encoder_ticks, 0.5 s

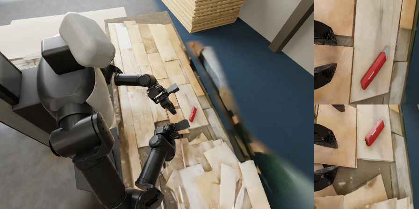R joints -15 -44 48 -109 -84 19 -47, 438 -144 20, 59 14 -79, -5 -98 -21, 41. L joints -17 12 -31 -95 64 53 47, 471 11 18, 51 -22 -83, -14 -97 18, 40. Camera 145 -460 970, 20 50 -84, 93 -37 0
1882,1546,2589,809,1095,2263,1509,41,1856,2186,1701,972,2782,2654,2578,40

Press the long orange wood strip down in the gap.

1882,1545,2590,812,1098,2263,1504,39,1855,2185,1701,971,2779,2653,2583,40
